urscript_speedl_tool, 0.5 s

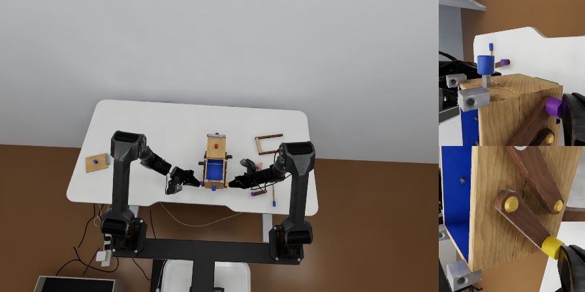R 81 1104 384, -81 58 1, 58 81 10, 0. L -74 1105 385, 81 53 -24, -54 84 2, 0. Camera 1200, 2 89 46, 100 -2 0

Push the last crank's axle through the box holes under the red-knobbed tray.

speedl(in_tool([-0.004, 0.006, -0.009, 0.00, 0.00, 0.00]), a=5) # right
rq_move(255) # right
speedl(in_tool([0.004, 0.007, -0.009, 0.00, 0.00, 0.00]), a=5) # left
rq_move(255) # left
